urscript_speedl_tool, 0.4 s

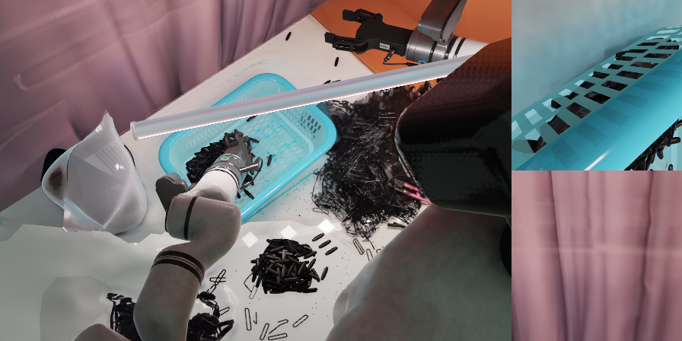R 161 642 611, -81 26 53, 55 2 83, 62. L -21 755 419, 15 68 71, -36 -64 68, 13. Camera 789, 0 90 43, 100 0 0

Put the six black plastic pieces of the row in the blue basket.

speedl(in_tool([0.000, 0.000, 0.000, 0.00, 0.00, 0.00]), a=5) # right
rq_move(0) # right
speedl(in_tool([-0.098, 0.020, -0.136, 0.05, -0.01, -0.05]), a=5) # left
rq_move(203) # left
